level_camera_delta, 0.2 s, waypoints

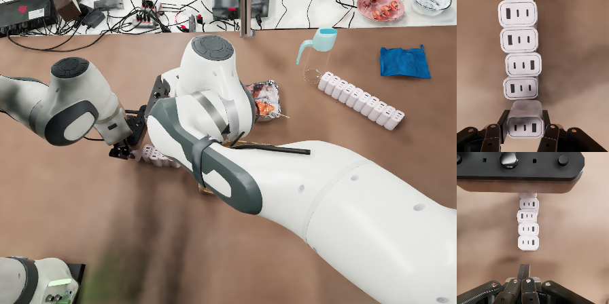R -158 629 368, -33 94 6, 17 0 99, 0. L -335 722 395, -1 100 0, -20 0 -98, 44. Camera 782, -5 89 46, 100 5 0

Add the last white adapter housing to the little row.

R500500500500500500500 L516516499500499502460
